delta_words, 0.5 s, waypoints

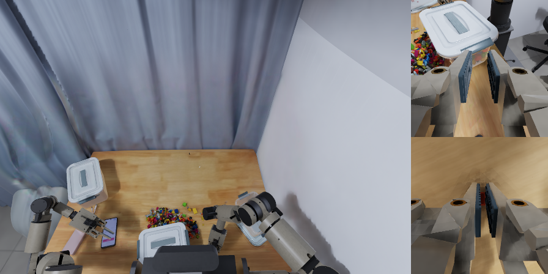R 59 1239 310, -16 91 -39, -92 0 39, 5. L -451 1027 337, 80 54 -27, -33 1 -94, 16. Camera 1258, 1 71 70, 100 -2 0

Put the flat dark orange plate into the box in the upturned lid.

R up 14 tipaway 0 close 3 L right 0 open 1
